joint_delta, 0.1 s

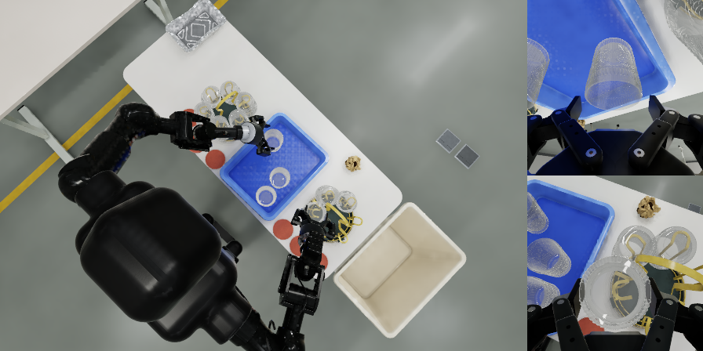R joints 6 -57 64 109 -110 36 -4, 361 -251 236, 57 25 -79, 40 -92 0, 68. L joints -43 13 -10 -57 115 -11 4, 453 56 113, 44 -29 -85, 56 83 0, 86. Camera 211 -150 1388, 9 9 -99, 72 -70 0

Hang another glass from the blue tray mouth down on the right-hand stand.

R504515484477479488512486 L498485502526503508487501
